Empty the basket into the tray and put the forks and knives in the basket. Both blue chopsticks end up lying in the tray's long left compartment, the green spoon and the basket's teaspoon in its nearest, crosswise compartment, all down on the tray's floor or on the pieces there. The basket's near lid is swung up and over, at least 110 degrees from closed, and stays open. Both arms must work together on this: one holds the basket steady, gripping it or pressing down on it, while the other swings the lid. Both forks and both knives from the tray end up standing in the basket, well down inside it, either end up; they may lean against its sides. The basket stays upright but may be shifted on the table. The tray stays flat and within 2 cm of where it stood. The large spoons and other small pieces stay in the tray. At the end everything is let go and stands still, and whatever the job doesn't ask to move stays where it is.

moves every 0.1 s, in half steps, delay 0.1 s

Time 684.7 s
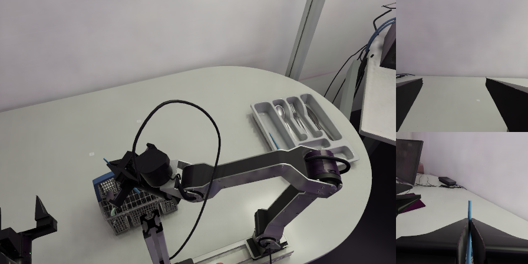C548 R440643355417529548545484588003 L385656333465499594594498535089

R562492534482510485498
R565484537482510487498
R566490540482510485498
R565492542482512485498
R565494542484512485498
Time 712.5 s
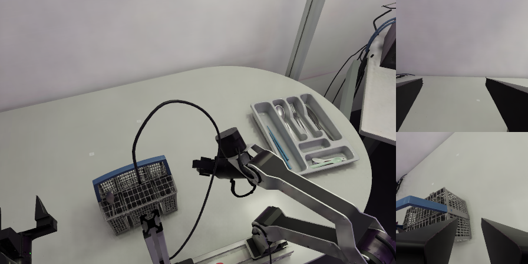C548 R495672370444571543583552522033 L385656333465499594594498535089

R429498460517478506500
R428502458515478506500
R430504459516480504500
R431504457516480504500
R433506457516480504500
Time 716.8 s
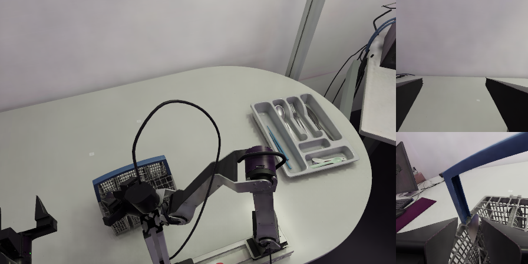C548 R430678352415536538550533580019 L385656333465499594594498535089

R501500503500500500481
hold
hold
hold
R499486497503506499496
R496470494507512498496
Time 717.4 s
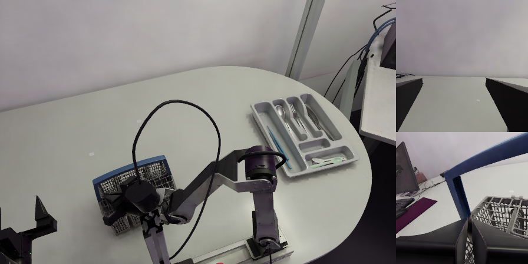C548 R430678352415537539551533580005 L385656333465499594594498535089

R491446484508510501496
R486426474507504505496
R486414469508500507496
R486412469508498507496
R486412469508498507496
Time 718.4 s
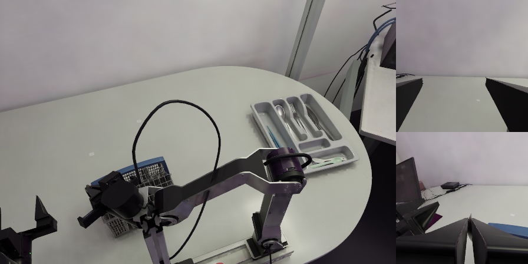C548 R426651343417530547554525580005 L385656333465499594594498535089

R500490496
R500492496
R500492496
R500494496
R499494497
R499496497
hold
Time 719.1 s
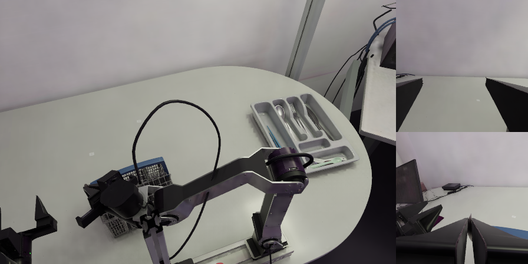C548 R426650342417529547554525580005 L385656333465499594594498535089

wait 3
R520492514493504502496
R541486526487508501496
R560482540480512501496
R567488543479514499496
R571492544479516499496
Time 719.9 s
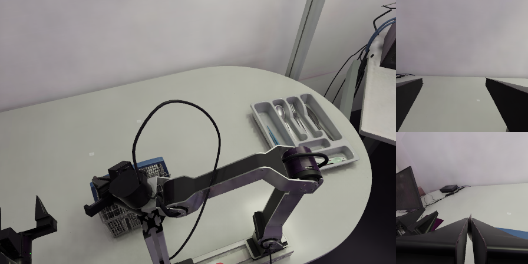C548 R435645347419532549558536573005 L385656333465499594594498535089

R572492542479516499496
R572496542479516499496
R572498540479516499496
R572502540481516499496
R573504538481516499496
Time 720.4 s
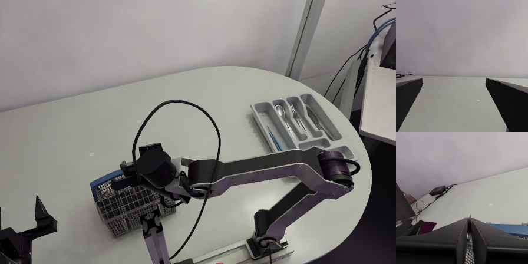C548 R451644356425541552567548557005 L385656333465499594594498535089

R573508538479518499496
R576510537479518499496
R576512537479520499496
R576512535479520499496
R575514535480520497496
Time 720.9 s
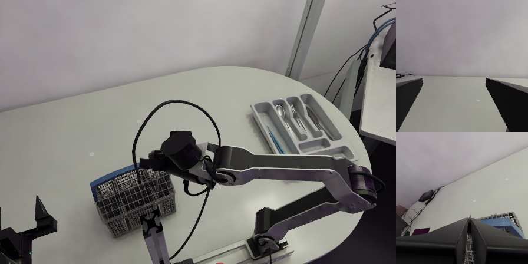C548 R468645365433551554573556538005 L385656333465499594594498535089

R575516535478520496496
R575518533478522496496
R575518533479522499496
R574518530479522499496
R575520533479524499496
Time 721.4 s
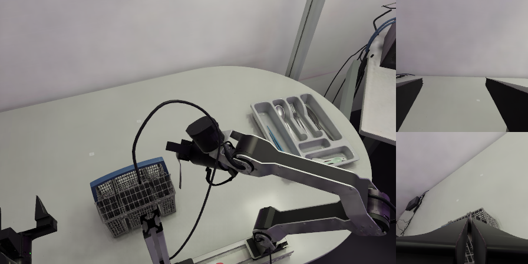C548 R485648372443561554578560515005 L385656333465499594594498535089

R574522530479524499496
R577522529479526499496
R577524527478526496496
R576524526478524496496
R575522528480524497496
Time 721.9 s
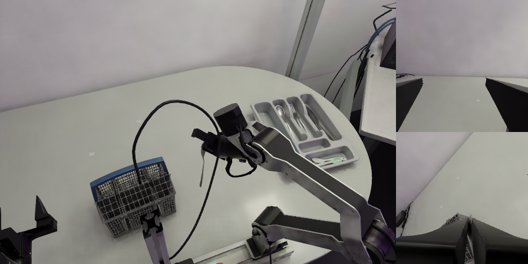C548 R502653378453572552580559490005 L385656333465499594594498535089

R575522528479526499496
R576524525477526498496
R576526525477526498496
R574526524477526498496
R575528522477526498496
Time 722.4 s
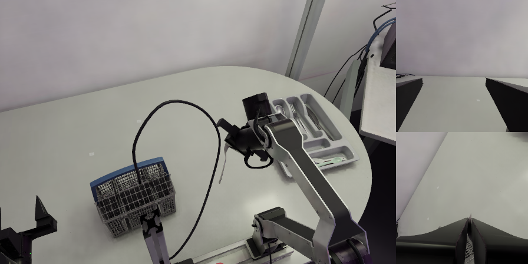C548 R520658384464580548576555466005 L385656333465499594594498535089

R573526521477526500496
R574526519477526500496
R574526519478524500496
R574528519478524502496
R574526519478524502496
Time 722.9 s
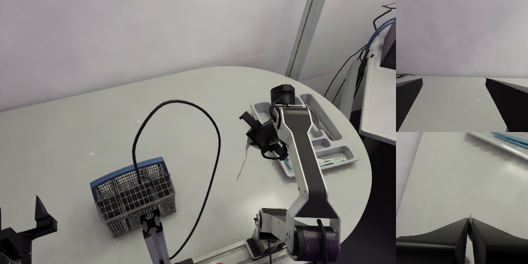C548 R537663389473587542567548444005 L385656333465499594594498535089

R575526518478524502496
R575526518478524502496
R573526515478524502496
R573526515478524502496
R573526515480524503496
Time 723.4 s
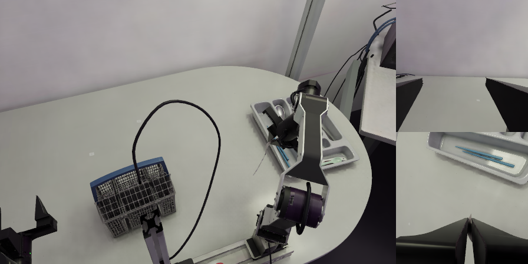C548 R553667393478592533556540427005 L385656333465499594594498535089

R575526516480524503496
R576526514480522503496
R574526513480522503496
R574526513481522504496
R574526513481524504496
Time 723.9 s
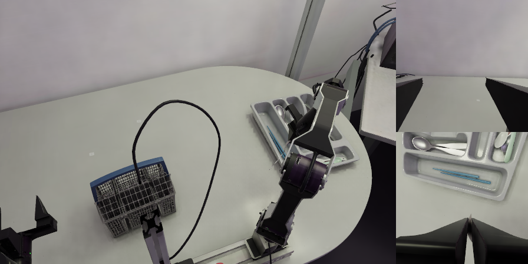C548 R572672397482596523540529413005 L385656333465499594594498535089

R574526513481524504496
R574528513481524504496
R575528511481524506496
R575528511481524506496
R575530511483524504496
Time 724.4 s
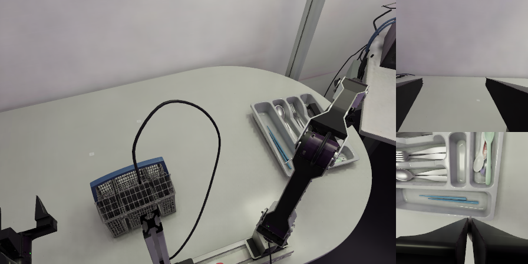C548 R587676400484598515523518404005 L385656333465499594594498535089

R572532512483522504496
R573532510483522506496
R572536512483524506496
R573538510483526504496
R569542511483526504496
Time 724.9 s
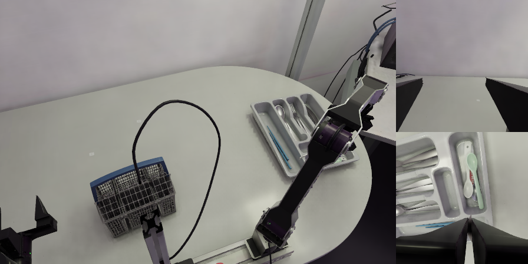C548 R606683404483598505502506400005 L385656333465499594594498535089

R569544511483526506496
R565550510483526506496
R561556508481526504496
R537540503488516504496
R523542500492512503496
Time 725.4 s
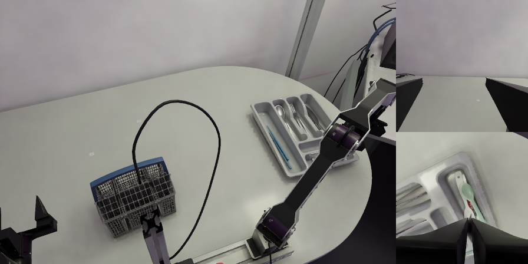C548 R619693407481598497483494402005 L385656333465499594594498535089

R520542499492514503496
R520544499490512503496
R514538497492508503496
R508530495495506502496
R507526494
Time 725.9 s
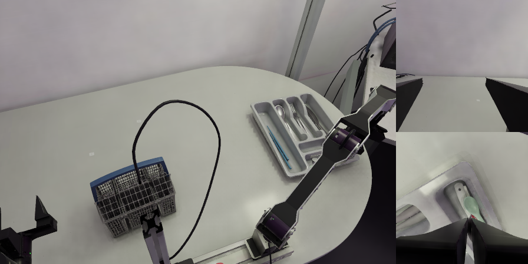C548 R622700408479598495476490403005 L385656333465499594594498535089

R508524495
R507524494
R505526491
R507522494
R507522494
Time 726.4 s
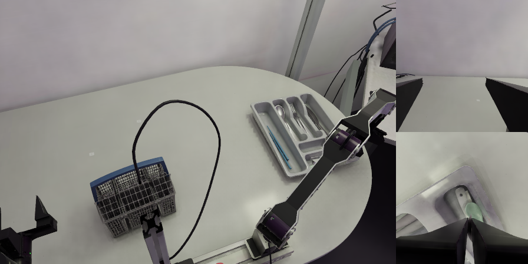C548 R624703408480598495475490404005 L385656333465499594594498535089

R503520493
R503514493497502503514
R503508493497502503512
R503506493497502501510
R499506491
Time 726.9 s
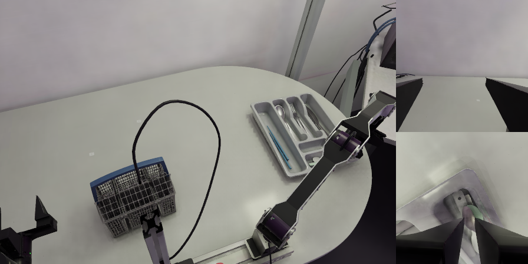C548 R625705408479598495475490404016 L385656333465499594594498535089

R499506491
R500504494
hold
hold
hold
